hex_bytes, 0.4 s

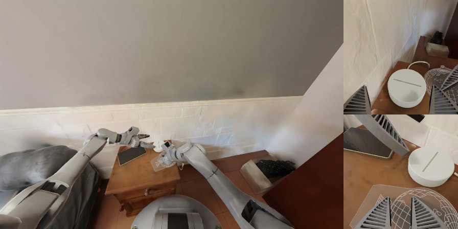R -82 676 446, -50 76 41, 64 1 77, 39. L -167 611 551, 71 57 41, 50 0 -87, 119. Base. Camera 697, 0 54 84, 100 0 0

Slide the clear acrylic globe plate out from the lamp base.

79382F7A87EA8347E8AA7800800800800800800032800800800
